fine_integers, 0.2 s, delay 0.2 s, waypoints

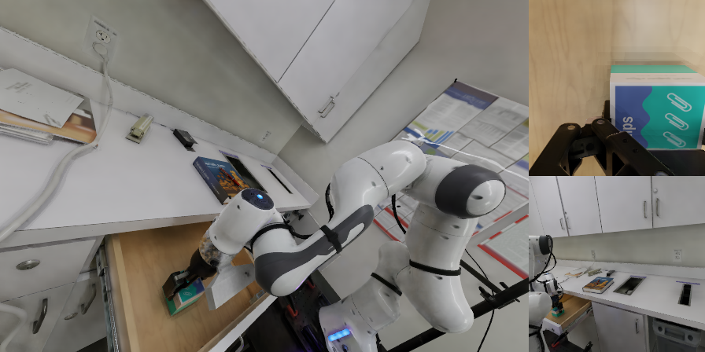R 373 405 -125, 0 -1 -100, 0 100 -1, 70. Camera 241 692 356, 46 -84 -29, -59 -53 60
37347,40470,-12527,25,-31372,227,7016

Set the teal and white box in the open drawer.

37767,40840,-13228,237,-31427,-3,3018
